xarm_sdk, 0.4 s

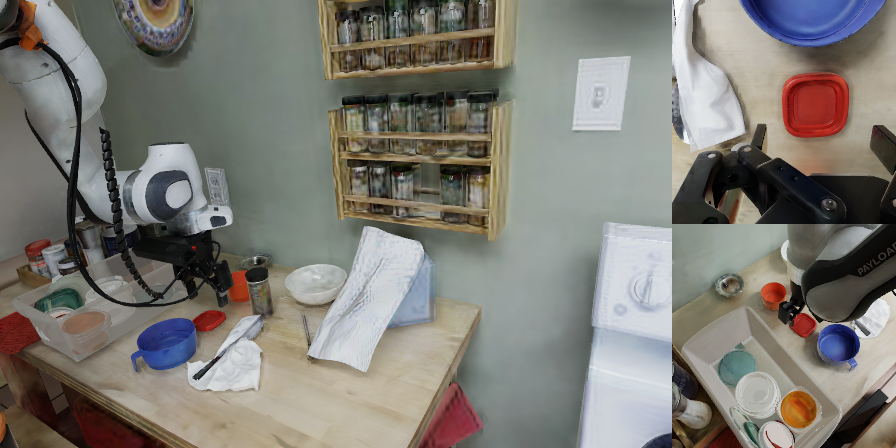R 466 96 49, 1 0 -100, -2 100 0, 87. Camera -62 -609 514, 78 52 -35, 53 -85 -9
arm.set_servo_cartesian([466.3, 95.9, 48.8, -179.7, 0.6, -178.7])
arm.set_gripper_position(843)

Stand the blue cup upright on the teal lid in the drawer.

arm.set_servo_cartesian([396.3, 65.2, 106.1, -179.9, -0.2, -189.4])
arm.set_gripper_position(850)
